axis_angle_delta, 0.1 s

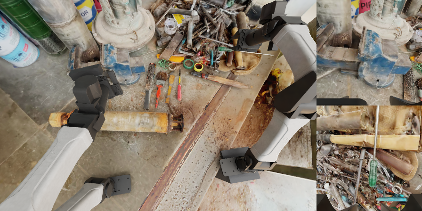R 566 -373 162, 55 -12 -82, -80 18 -57, 42. L 404 238 168, 90 0 -43, 5 -99 10, 74. Camera 98 70 663, 35 -5 -94, -14 -99 0

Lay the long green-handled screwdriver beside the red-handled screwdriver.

right position: 0.6 -1.3 -2.5; rotation: 0.52 0.64 -0.57 3.6; gripper: 4.2
left position: 0.0 0.0 0.0; gripper: 7.4
